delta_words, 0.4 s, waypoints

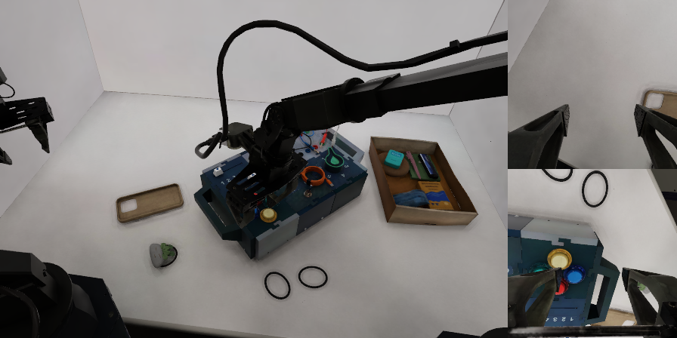R 5 453 326, -18 98 -3, -70 -15 -70, 69. L -433 406 431, -7 99 15, 89 -1 45, 59. Camera 586, 0 72 69, 100 0 0

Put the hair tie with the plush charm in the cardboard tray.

R left 118 down 11 near 11 tipaway 7 ccw 39 tipleft 7 open 1 L right 0 close 1
